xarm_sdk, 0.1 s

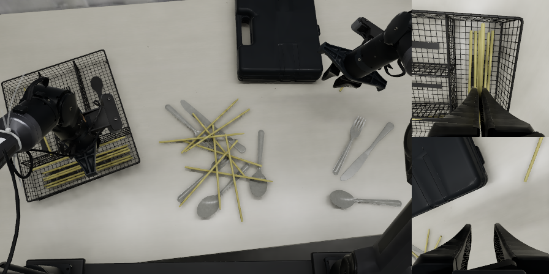R 427 -316 111, 16 26 -95, -42 -86 -31, 25. L 273 225 97, 3 -1 -100, -94 -34 -2, 4. Camera -2 0 849, 37 -3 -93, -3 -100 2
right.set_servo_cartesian([427.4, -315.6, 111.4, -162.0, -1.7, -26.5])
right.set_gripper_position(217)
left.set_servo_cartesian([272.6, 224.8, 97.0, -178.7, -1.3, -69.9])
left.set_gripper_position(31)

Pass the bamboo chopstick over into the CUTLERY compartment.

right.set_servo_cartesian([453.4, -355.0, 108.4, -166.4, -4.3, -31.2])
right.set_gripper_position(224)
left.set_servo_cartesian([267.2, 228.9, 94.2, -179.5, -0.4, -70.0])
left.set_gripper_position(0)
